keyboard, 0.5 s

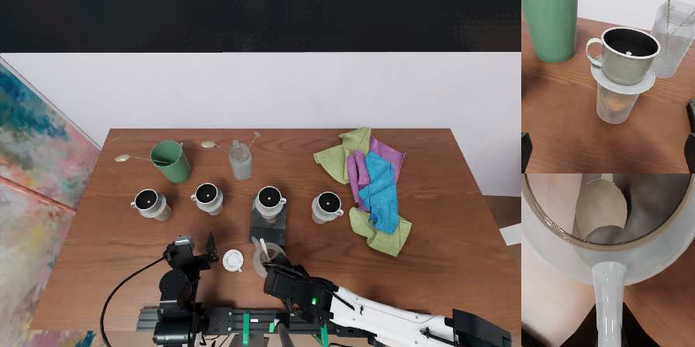R 65 775 44, -20 94 27, 77 -2 64, 10. L -206 694 152, -5 33 94, 99 -13 9, 94. Camera 848, -1 88 47, 100 1 0

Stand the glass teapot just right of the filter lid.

R> a1 f14 x10
